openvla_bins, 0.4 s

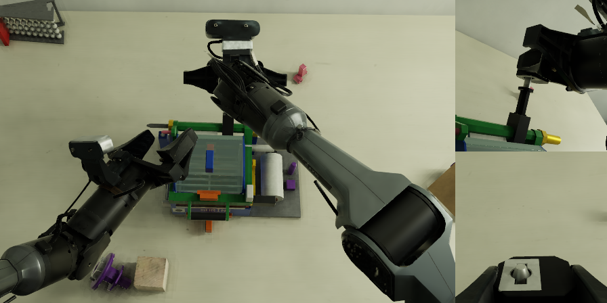R 11 -137 816, -3 -26 96, 100 3 3, 45. L -95 -20 721, 51 -69 52, 72 0 -69, 99. Camera 849, 4 -42 -91

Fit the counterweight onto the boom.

128 135 130 128 128 128 97 128 128 128 128 128 128 254
